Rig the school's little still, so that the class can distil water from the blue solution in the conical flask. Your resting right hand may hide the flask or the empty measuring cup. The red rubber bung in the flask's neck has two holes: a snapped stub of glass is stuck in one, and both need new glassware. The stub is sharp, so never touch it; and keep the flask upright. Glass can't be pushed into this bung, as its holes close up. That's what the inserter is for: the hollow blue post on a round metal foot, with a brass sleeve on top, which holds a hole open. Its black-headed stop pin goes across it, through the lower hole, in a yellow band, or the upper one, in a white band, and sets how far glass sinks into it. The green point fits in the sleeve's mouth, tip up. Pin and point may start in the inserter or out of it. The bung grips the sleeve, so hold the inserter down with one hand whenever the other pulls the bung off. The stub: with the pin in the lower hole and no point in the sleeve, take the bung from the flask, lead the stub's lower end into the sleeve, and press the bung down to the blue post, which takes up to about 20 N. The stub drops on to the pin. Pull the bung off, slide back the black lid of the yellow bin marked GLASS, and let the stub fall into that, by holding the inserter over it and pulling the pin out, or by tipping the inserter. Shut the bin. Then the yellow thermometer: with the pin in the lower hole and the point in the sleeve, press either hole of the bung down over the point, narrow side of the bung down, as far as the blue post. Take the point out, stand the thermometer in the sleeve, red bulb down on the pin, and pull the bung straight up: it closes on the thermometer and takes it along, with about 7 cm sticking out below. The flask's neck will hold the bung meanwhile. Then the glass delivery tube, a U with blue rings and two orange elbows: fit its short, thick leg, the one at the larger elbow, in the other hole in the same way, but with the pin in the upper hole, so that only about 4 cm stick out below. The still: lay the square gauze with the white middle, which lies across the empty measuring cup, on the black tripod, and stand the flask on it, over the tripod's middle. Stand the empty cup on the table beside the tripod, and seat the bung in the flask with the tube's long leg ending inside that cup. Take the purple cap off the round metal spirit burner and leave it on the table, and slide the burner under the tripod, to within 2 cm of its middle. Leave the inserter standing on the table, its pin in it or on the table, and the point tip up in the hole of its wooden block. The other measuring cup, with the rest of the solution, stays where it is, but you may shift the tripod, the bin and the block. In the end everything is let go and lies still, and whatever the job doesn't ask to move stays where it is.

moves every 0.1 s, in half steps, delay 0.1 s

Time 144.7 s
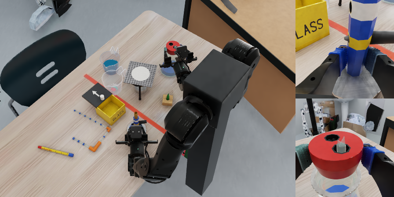C556 R529765502473502596596501527061e578740419 L489794420498520598600500502022e509739349

R503506500 L511522488490502498490
L511522488490502498490
L510522490490502498490
L510522490490502498490
L510522490489502499490
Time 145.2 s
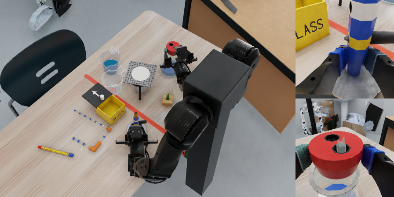C556 R529766502473502596596501527061e578740419 L489794420498520598600500502022e509739349

L510522490489502499490
L512522490490502498490
L512522490490502498490
L511522488490502498490
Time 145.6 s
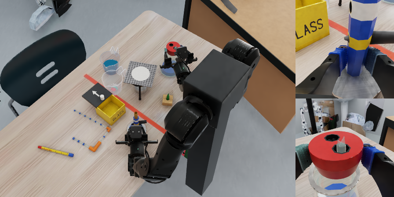C556 R529766502472502596596500528061e577740419 L489794420498520598600500502022e509739349

R498506501500502500490 L511522488490502498490
R497512503 L511522488490502498490
R494514502498504501490 L511522488490502498490
R493516501 L511522488489502499490
R494510499 L511522488489502499490
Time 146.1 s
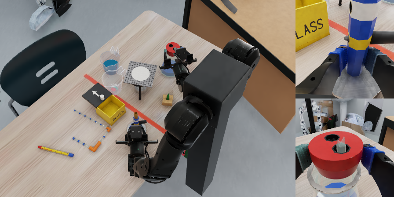C556 R528769502474501596596499526061e576740420 L489794420498520598600500503022e509739349

R498510501 L512522490490502498490
R500512500 L511522488490504498490
R500516500 L511522488490504498490
R499516498 L510522490490502500490
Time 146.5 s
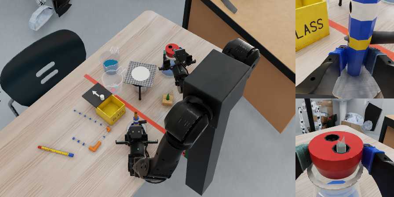C556 R528771502474502596596499526061e574740420 L489794420498520598600500502022e509739349

R498510501 L510522490489502499490
R500508500 L511522488490502498490
R502508499 L512522490490502498490
R502506499 L512522490490502498490
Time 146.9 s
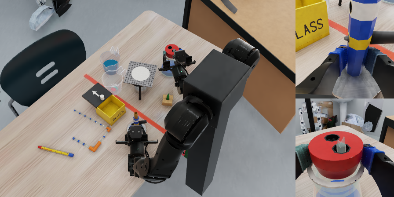C556 R528771503474500596596499526061e573741421 L489794420498520598600500502022e509739349

R502506499 L511522488490502498490
R502508499 L511522488490502498490
R502508499 L511522488490502498490
R502508499 L510522490490502498490
R502508499 L511522488489502499490
R502508499 L510522490489502499490
R502506499 L512522490490502498490
R502508499 L512522490490502498490
R502508499 L511522488490502498490
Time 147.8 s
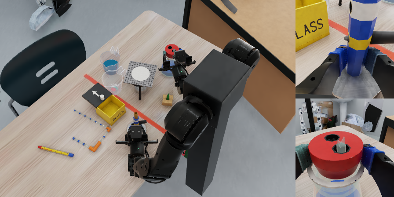C556 R528771503474500596596499526061e573741421 L489794420498520598600500503022e509739349

R502506499 L511522488490504498490
R502508499 L511522488490502498490
R502508499 L510522490489502499490
R502506499 L510522490489502499490
R502508499 L511522488490502498490
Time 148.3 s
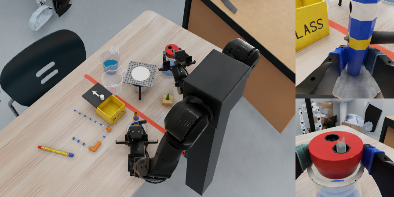C556 R528771503474500596596499526061e573741421 L489794420498520598600500502022e509739349

R502508499 L512522490490502498490
R502506499 L512522490490502498490
R502506499 L511522488490502498490
R502508499 L511522488490502498490
R502508499 L510522490490502498490
R502508499 L510522490490502498490
R502508499 L510522490489502499490
R502508499497502503524 L510522490489502499490
R502506499498502501524 L512522490490502498490
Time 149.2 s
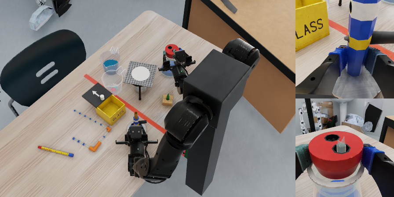C556 R528771503474500596596499526064e573741421 L489794420498520598600500502022e509739349

R502506499497502500519 L511522488490502498490
R499504498 L511522488490502498490
R499504498 L511522488490502498490
R499506498 L512522490490502498490
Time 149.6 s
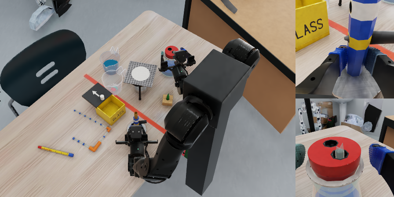C556 R528771503474500597597499526083e574740421 L489794420498520598600500502022e509739349

R497506497489486499500 L512522490490502498490
R496508498483472495500 L510522490490502498490
R503502497485466491500 L511522488489502499490
R501504494482464491500 L511522488489502499490
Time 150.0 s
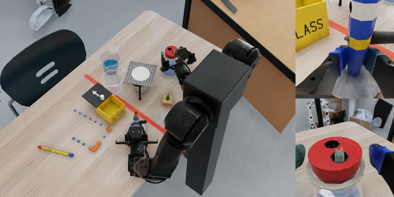C556 R528772503460508591592500540083e581739423 L489794420498520598600500503022e509739349

R498502494482464491500e566476531 L511522488490504498490
R499504496483464488500e560472536 L512522490490504498490
R497506493484462487500 L510522490489502499490
R498508491484464487500 L510522490489502499490
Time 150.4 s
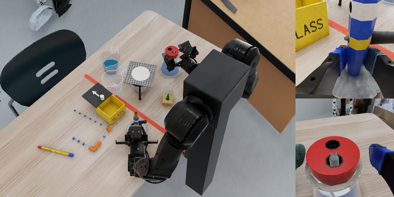C556 R527771503439520576578500563083e592734429 L489794420498520598600500502022e509739349

R499508493487464487500 L512522490490502498490
R501508494488462489500 L511522488490502498490
R503512495491462489500 L511522488490502498490
R506514495493464488500 L510522490490502498490
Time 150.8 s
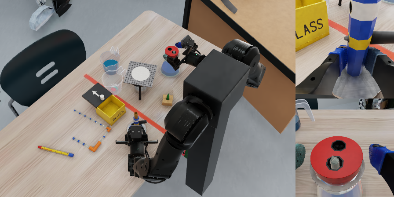C556 R526772501422530555557500582083e598729436 L489794420498520598600500502022e509739349

R503508497495464491500 L510522490490502498490
R503506500496462495500 L510522490490502500490
R504510502499462496500 L510522490490502500490
R506512501499464496500 L511522488490502498490
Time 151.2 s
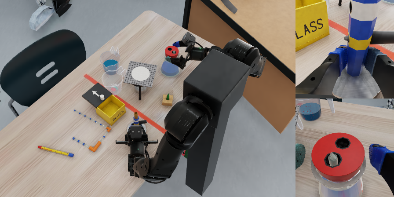C556 R525772500410532530532500595083e598725443 L489794420498520598600500502022e509739349

R506510501497480497500 L510522490490502498490
R507510505 L511522491490502498490
R503508500 L511522488489502499490
R502506499 L511522488489502499490
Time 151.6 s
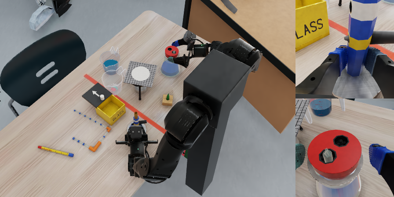C556 R526773501408533522523500597083e595724447 L489794420498520598600500503022e509739349

R500504497 L512522490490504498490
R500506497 L511522488490504498490
R500506497 L510522490489502499490
R500506497 L510522490489502499490
